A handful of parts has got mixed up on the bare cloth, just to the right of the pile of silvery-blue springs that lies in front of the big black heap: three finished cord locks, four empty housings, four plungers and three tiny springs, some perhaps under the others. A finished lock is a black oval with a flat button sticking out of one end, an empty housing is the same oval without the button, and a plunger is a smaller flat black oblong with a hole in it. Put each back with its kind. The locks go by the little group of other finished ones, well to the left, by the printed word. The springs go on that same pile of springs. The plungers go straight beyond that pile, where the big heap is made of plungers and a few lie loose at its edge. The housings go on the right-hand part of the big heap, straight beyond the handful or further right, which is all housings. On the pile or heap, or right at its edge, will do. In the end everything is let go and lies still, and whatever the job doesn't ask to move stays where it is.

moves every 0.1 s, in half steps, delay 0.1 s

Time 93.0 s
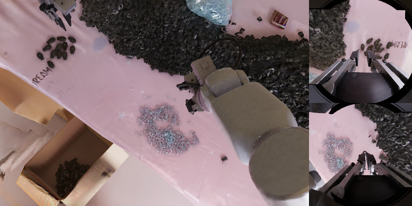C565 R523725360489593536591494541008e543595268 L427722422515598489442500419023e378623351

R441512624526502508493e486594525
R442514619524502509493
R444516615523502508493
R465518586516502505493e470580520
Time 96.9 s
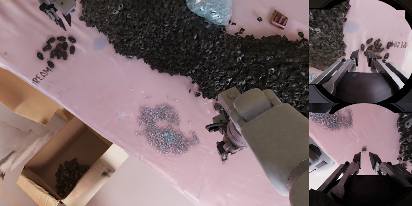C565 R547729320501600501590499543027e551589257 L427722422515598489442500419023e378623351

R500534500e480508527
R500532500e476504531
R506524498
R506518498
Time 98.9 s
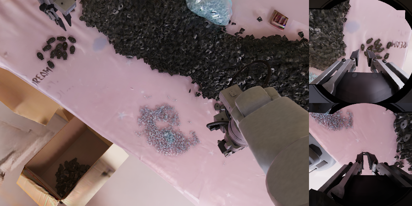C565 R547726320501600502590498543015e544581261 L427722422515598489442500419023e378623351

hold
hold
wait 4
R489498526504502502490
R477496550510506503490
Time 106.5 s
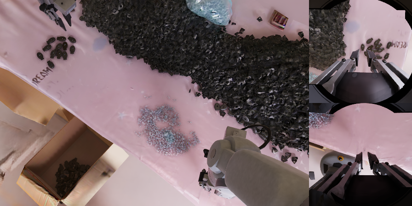C565 R536731297502600500596499472018e553579249 L427722422515598489442500419023e378623351

R500532497
R500526500
R499518498
R500512500
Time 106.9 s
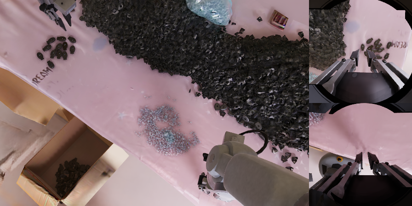C565 R536736296501600500596499472018e553583251 L427722422515598489442500419023e378623351

R499512498
R499508498500500500482
R499504498500500500482
R499502498500498500491
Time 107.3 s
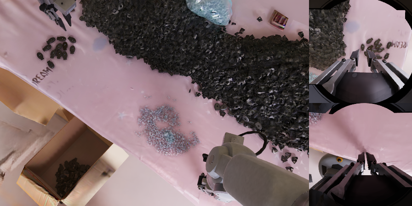C565 R536738296501600500596499472006e553584252 L427722422515598489442500419023e378623351

hold
hold
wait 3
R499488498
R499474498
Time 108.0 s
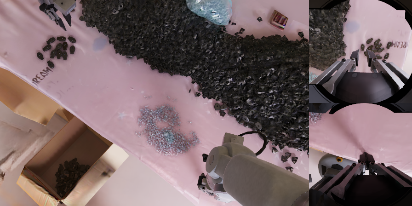C565 R536738296501600500596499472003e553584251 L427722422515598489442500419023e378623351

R500454500
R500444500
R500450503
R498462501
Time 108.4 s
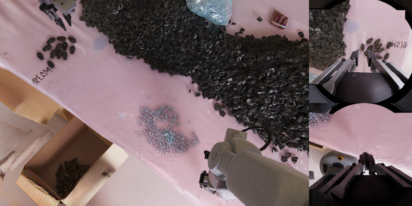C565 R537729296502600500596499473003e553578248 L427722422515598489442500419023e378623351

R497480500e504490485
R497492500
R496498498
R496498498
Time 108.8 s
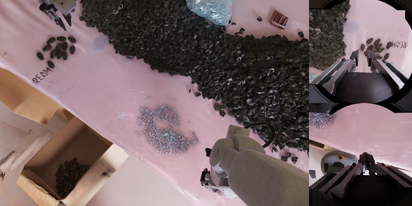C565 R537726296502600501596499473003e553576246 L427722422515598489442500419023e378623351

hold
hold
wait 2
R484500525
R467500550504500499497
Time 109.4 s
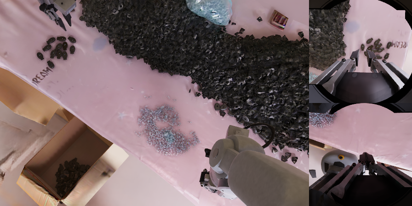C565 R536726297501600500596499472003e552576247 L427722422515598489442500419023e378623351

R444506585507500500497
R428514604507500500497
R419518618509498498497e486570561
R420520620509500498497e494588549
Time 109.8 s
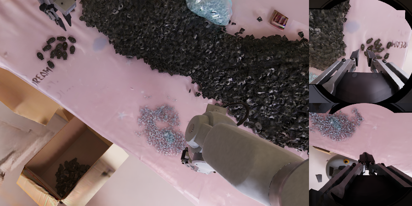C565 R524727313502600504596499472003e547581258 L427722422515598489442500419023e378623351

R415526616508502501497
R420528613508500501497
R445528584507500500497e487584532
R469528556e509588508
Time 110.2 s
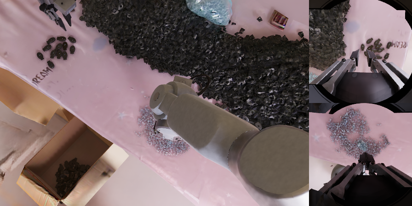C565 R509732335503600509596499473003e542595269 L427722422515598489442500419023e378623351

R481520524
R491506512
R501500504
hold
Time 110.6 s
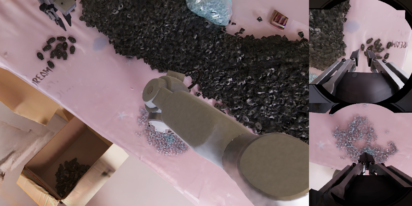C565 R506735339503599510596500472003e543604270 L427722422515598489442500419023e378623351

hold
R498502501500500500514
R498500501500500500509
R500500500500500500506
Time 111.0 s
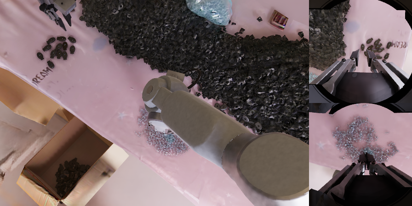C565 R506735340503599511596500472008e543604270 L427722422515598489442500419023e378623351

hold
hold
hold
R500482497
R498464494
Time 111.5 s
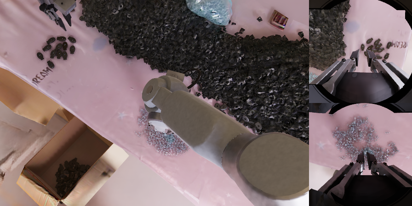C565 R506735339503599510596500472011e544604269 L427722422515598489442500419023e378623351

R492438483500500500525e537496462
R487424472500500500525e547498450
R479438476501500504517
R480456477501498504505
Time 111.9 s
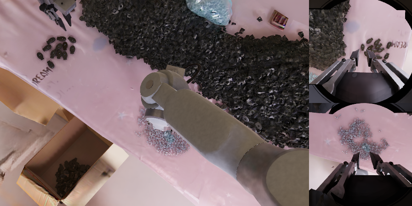C565 R505723336504599510596499472033e549603264 L427722422515598489442500419023e378623351

R492478486e516504481
R498492494e510512490
R495502496
hold
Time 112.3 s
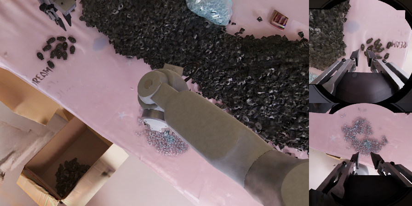C565 R504719334503599511596500472036e551602261 L427722422515598489442500419023e378623351

hold
hold
hold
hold
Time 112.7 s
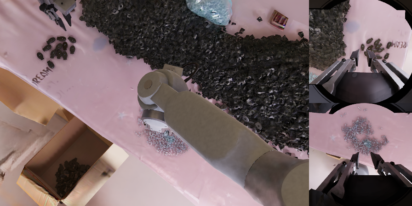C565 R503719334503599511596500472036e551602261 L427722422515598489442500419023e378623351

hold
hold
hold
hold
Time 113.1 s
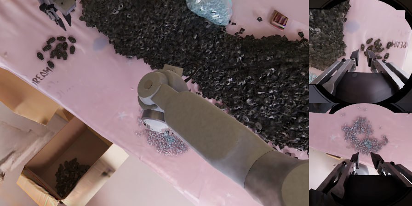C565 R503719334503599511596500472036e551602260 L427722422515598489442500419023e378623351

hold
hold
hold
hold
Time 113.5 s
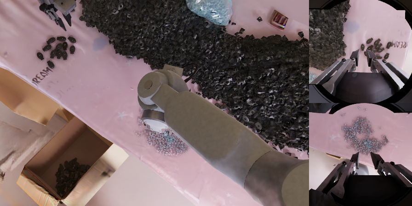C565 R503719334503599511596500472036e551602260 L427722422515598489442500419023e378623351

done
